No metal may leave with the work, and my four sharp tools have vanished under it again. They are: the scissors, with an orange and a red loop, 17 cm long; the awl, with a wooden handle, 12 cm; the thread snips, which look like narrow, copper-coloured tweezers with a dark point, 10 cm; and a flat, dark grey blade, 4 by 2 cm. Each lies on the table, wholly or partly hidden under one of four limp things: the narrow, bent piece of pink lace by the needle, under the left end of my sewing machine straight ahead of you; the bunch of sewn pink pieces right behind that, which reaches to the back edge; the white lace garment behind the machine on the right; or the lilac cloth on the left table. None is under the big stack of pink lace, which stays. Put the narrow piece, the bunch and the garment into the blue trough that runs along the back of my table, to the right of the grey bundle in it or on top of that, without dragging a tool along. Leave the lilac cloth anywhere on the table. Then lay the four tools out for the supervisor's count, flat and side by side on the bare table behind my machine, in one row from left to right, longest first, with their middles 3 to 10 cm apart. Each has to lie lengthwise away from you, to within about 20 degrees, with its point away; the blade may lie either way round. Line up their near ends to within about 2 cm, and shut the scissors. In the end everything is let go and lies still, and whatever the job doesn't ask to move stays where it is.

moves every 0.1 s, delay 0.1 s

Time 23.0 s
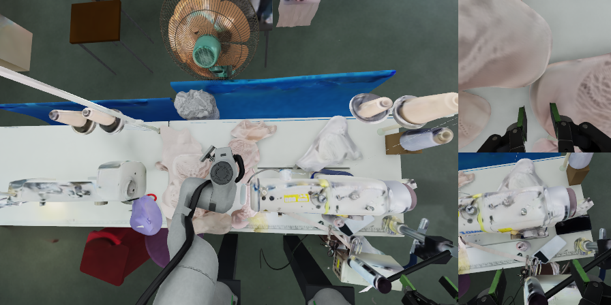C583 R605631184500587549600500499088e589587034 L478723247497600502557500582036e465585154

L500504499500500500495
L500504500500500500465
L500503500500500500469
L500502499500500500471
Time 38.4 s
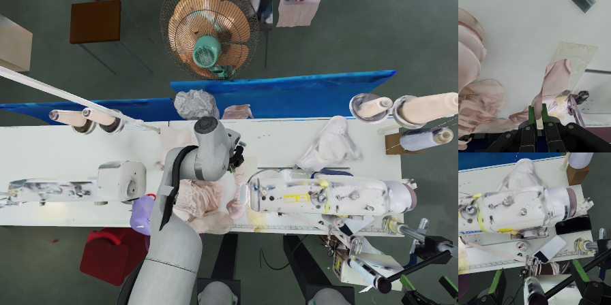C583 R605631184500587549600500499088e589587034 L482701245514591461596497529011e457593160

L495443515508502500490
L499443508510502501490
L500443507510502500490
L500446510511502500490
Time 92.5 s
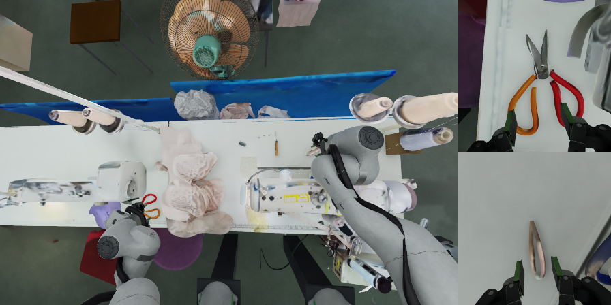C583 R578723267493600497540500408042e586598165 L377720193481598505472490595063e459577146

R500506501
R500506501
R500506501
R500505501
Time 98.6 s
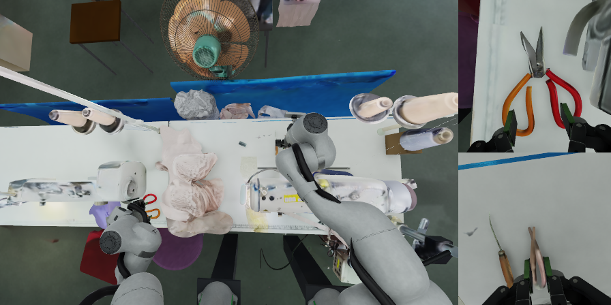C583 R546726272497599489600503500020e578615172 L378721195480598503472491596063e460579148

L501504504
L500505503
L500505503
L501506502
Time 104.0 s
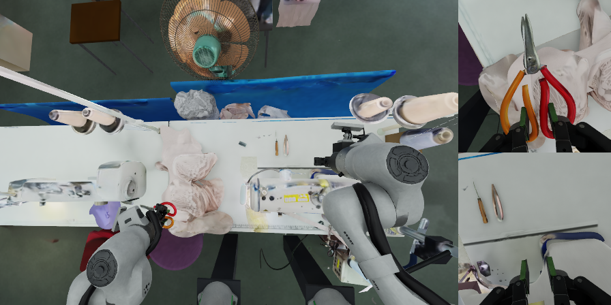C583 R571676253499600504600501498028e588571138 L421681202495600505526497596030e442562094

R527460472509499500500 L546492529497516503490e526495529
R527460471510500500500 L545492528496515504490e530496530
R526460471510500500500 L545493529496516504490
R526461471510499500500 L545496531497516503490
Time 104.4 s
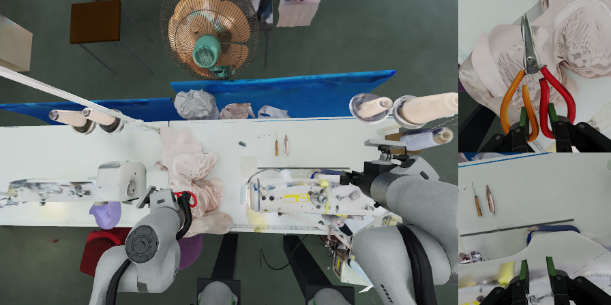C583 R582658243500599517600500498028e588562116 L441679214492600501549503587030e452561105

R526462471510499500500 L543500533497516502490
R523466474509499500500 L540507535497516501490
R520471478508499500500 L541510538497515499490
R513481485506499500500 L538516539497514498490
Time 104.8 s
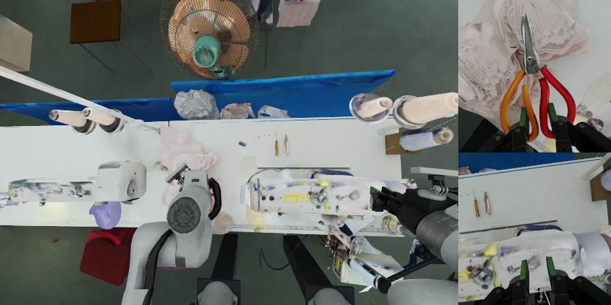C583 R593643232501595530600499500028e587559096 L459681227490599500569507572030e468564119

R510487490504500501500 L535518540496514497490
R504496495 L536520539496515497490
R502499498 L537520539497515497490
L539520536499515497490
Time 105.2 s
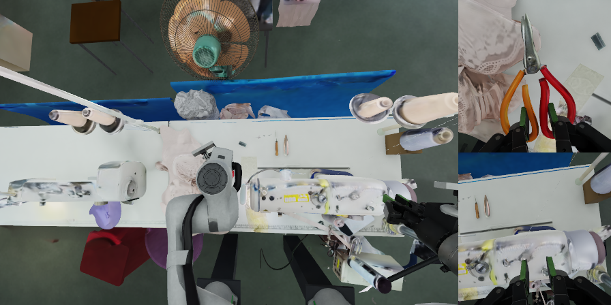C583 R596638229500594534600500500028e586560089 L475690242493600497584508554030e485573136

L540522534499515497490
L542523531500516497490
L542524530500516497490e508528527
L543524529501516497490e505528525
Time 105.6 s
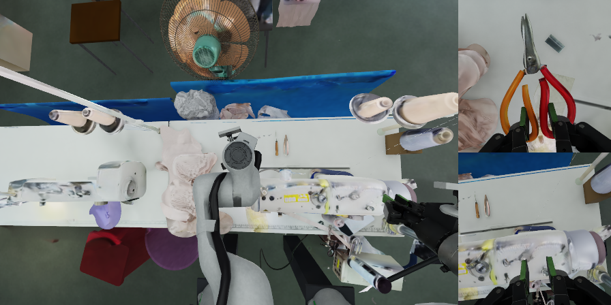C583 R596638229500594534600500500028e586560089 L492700255497600497594504533030e492585147

L542524529501516497490
L541525528501517498490
L543525527501517497490
L529527519501510498490
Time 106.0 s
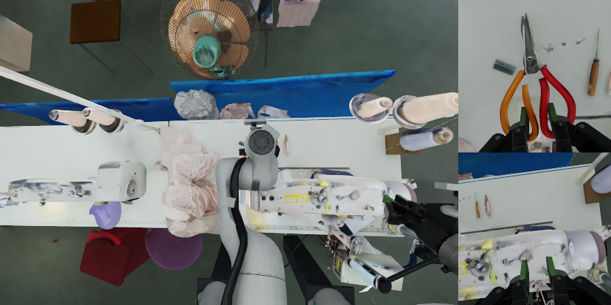C583 R596638229500594534600500500028e586560088 L510711266500600499600500508030e495597157

L515529512500503499490
L504521504
L503512504
L500507502
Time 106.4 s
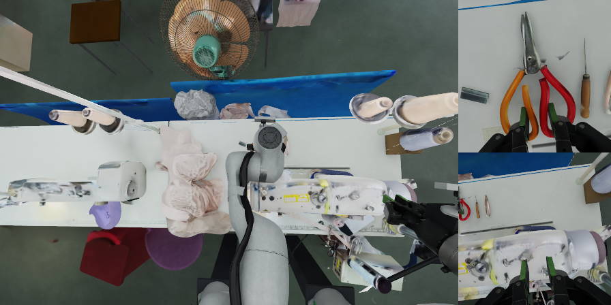C583 R596638229500594534600500500028e586560088 L516721270501600499600499502030e497607162

L499510502
L499512502
L500510502
L500505502
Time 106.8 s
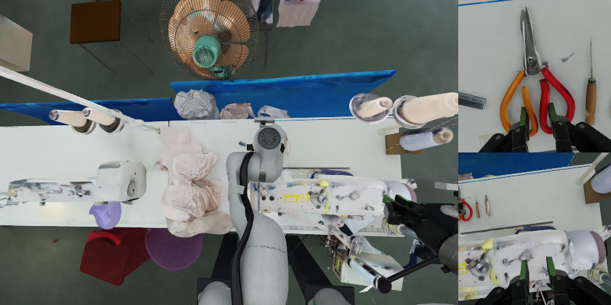C583 R596638229500594534600500500028e586560088 L516725270501600499600499502030e497609163

L500505502
L500505502
L500505502
L500504502
L500504501
L500505501
L500504501
L500504501
L500504501
L500504501500500500514
L500504501500500500510
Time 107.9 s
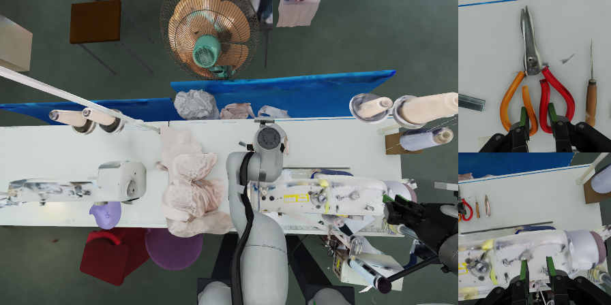C583 R596638229500594534600500500028e586560088 L516725270501600499600499502030e497609163

L500504501500500500510
L500503502
L500500500
hold
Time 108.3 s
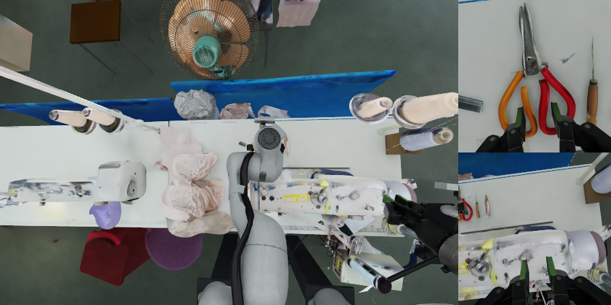C583 R596638229500594534600500500028e586560088 L517726270501600499600499502040e497610163

hold
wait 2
L500485500
L500470500
L489471502499487500500
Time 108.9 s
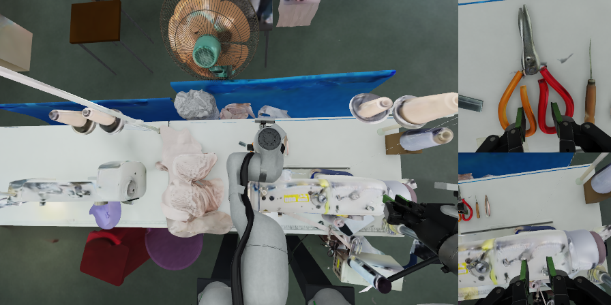C583 R596638229500594534600500500028e586560088 L517724270502600500600498502040e497609163

L476485505499474501500
L471500508499470501500
L476498509500471501500
L479495509500471501500
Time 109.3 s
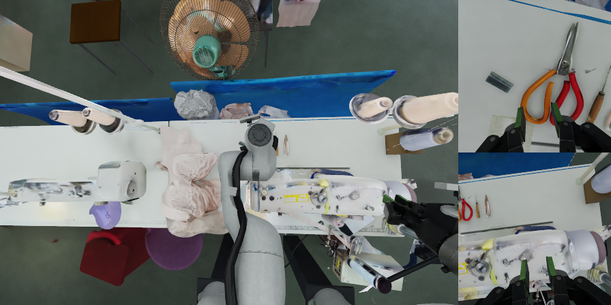C583 R596638229500594534600500500028e586560088 L508718272502600499593499537040e496606162

L478497508499470501500
L479503507499470501500
L480503508500471501500
L484503506500475501500
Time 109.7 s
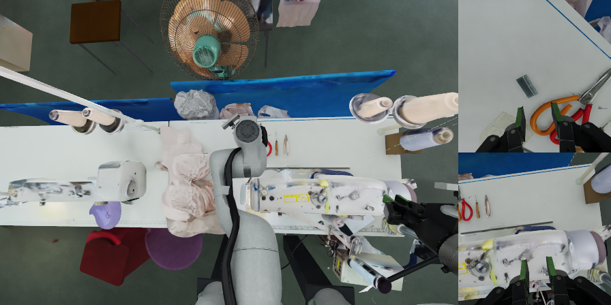C583 R596638229500594534600500500028e586560088 L499718274501600499568500574040e495608163

L486502505500478501500
L491502504500484501500
L493501504500490500500
L497499502500495500500e496500502
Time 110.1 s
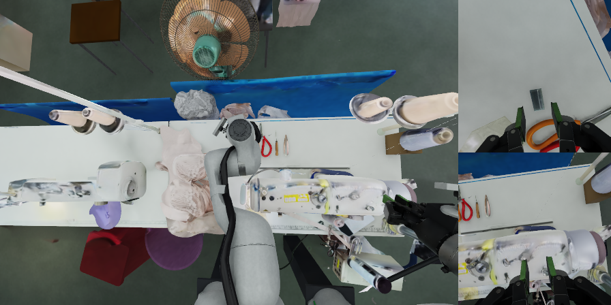C583 R596638229500594534600500500028e586560088 L494720275500600500544500590040e495609164

L498498501
L500498501
L500498501
hold
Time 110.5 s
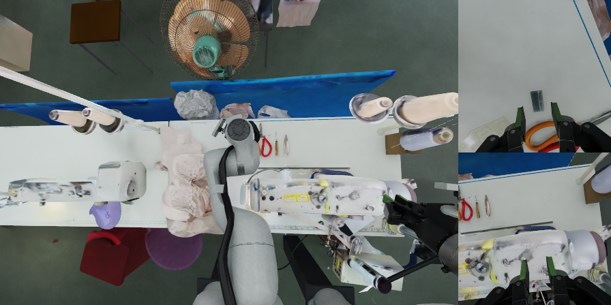C583 R596638229500594534600500500028e586560088 L493720276501600500542500591040e494609164

hold
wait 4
L500503500
L500506499
L500507500500499500500
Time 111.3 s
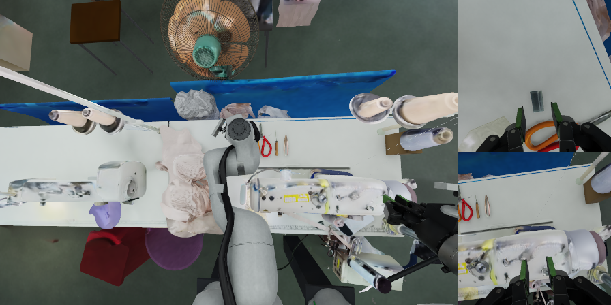C583 R596638229500594534600500500028e586560088 L493720276500600499542500591040e494610164

L501507500
L501507501
L501507501
L500508501
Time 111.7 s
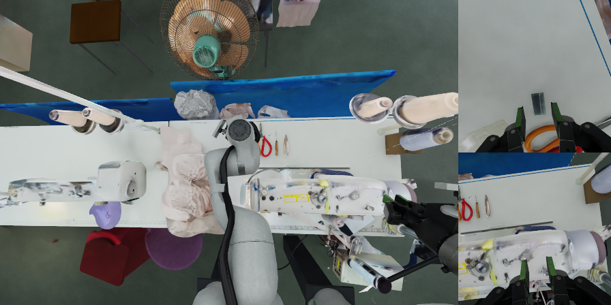C583 R596638229500594534600500500028e586560088 L493722275500600499541501591040e494611165

L501507501
L501506501
L501505501
L500504501
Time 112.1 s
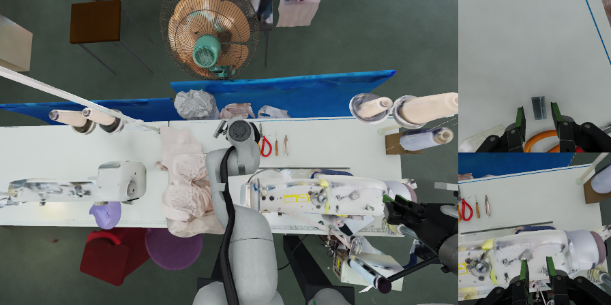C583 R596638229500594534600500500028e586560088 L493725275500600499541501591040e494612165

L500504501
L500504502
L501504502
L501504501
